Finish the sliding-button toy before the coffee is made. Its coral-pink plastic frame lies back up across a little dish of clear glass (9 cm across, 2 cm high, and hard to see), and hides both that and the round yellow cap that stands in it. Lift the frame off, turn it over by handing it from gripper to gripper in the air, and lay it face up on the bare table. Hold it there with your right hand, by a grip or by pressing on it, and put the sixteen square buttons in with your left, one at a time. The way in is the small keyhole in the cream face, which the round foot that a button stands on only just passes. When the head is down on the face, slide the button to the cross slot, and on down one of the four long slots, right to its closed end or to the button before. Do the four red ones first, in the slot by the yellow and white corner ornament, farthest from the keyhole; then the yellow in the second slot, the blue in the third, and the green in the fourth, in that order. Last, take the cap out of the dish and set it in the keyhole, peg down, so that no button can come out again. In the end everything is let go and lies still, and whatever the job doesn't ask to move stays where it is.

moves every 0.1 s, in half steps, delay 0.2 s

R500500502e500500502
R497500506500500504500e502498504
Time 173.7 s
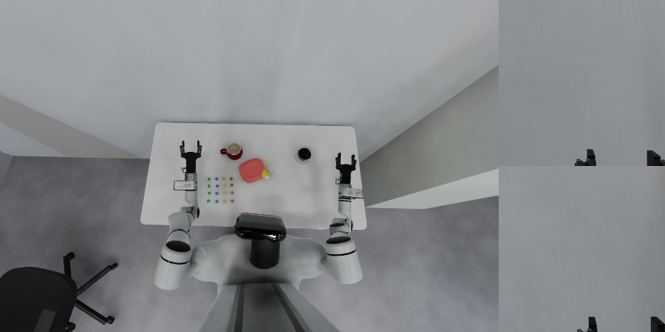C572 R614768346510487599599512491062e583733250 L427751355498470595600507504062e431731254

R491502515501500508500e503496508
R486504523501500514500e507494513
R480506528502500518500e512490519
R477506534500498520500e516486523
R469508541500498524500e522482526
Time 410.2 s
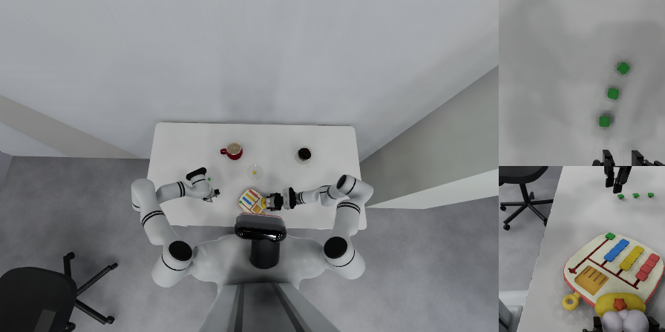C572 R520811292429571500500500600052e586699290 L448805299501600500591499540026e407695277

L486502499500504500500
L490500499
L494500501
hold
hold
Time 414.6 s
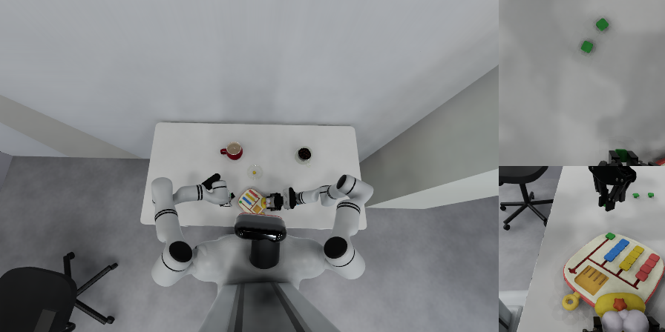C572 R520811292429571500500500600052e586699290 L471805291501600500581499559013e422704281

L570498470500488498490
L568500470500488500490
L566500470500490498490
L566498472500490498490
L556498475500490500490e555502505
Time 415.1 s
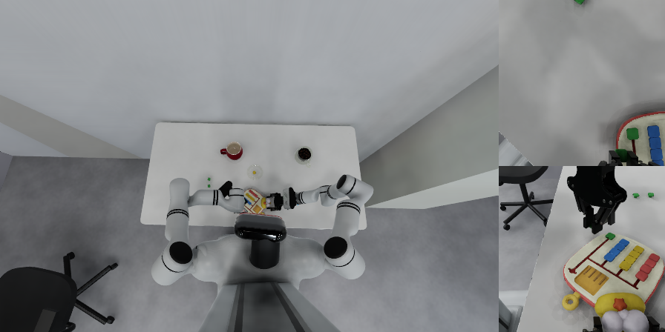C572 R520811292429571500500500600052e586699290 L488805284503600500573498568013e436710282

L548500478500492498490e549496506
L537500483500494498490
L527500488
L523504490500498500490
L518508494500496500490
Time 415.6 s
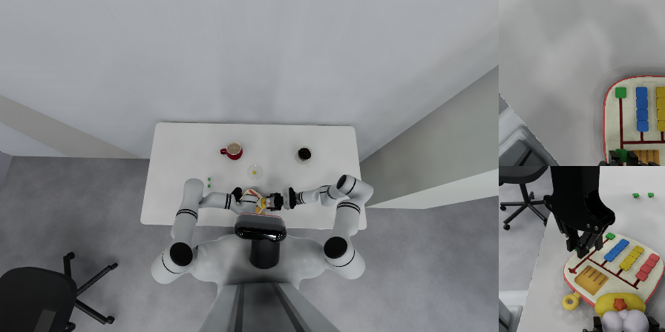C572 R520811292429571500500500600052e586699290 L499805279503600500567498574013e446711282

L516508495e521490506
L514506495e521486508
L512506497500498500490
L512506495
L513506493
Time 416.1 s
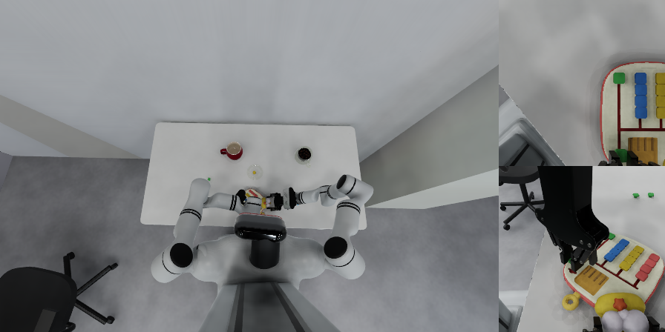C572 R520811292429571500500500600052e586699290 L502807278503600500565498576013e450710282

L508504497
hold
hold
hold
L500500500
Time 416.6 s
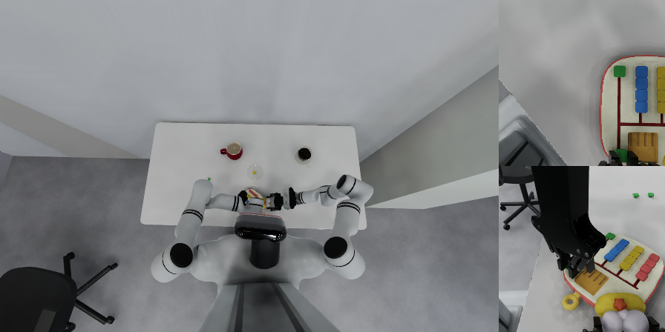C572 R520811292429571500500500600052e586699290 L504808277503600500565498576013e452711282

L500502500
L500504500
hold
L500504498
L500504498e507490507
L502504498e507488507
L500502502
L500506500
